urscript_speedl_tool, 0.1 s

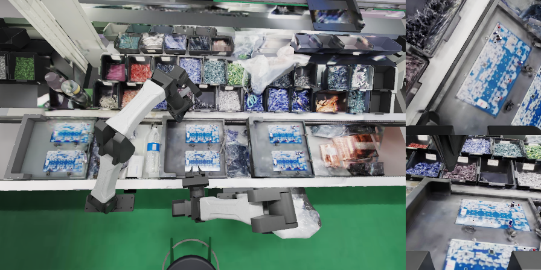R 16 796 103, -8 29 95, 99 -5 10, 24. L -60 747 309, 38 92 -10, 51 -30 -81, 3. Camera 956, 6 95 31, 100 -6 0

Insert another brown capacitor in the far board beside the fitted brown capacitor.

speedl(in_tool([0.000, 0.000, 0.000, 0.02, 0.00, -0.02]), a=5) # right
rq_move(172) # right
speedl(in_tool([-0.031, 0.051, -0.005, 0.02, -0.09, -0.28]), a=5) # left
rq_move(255) # left
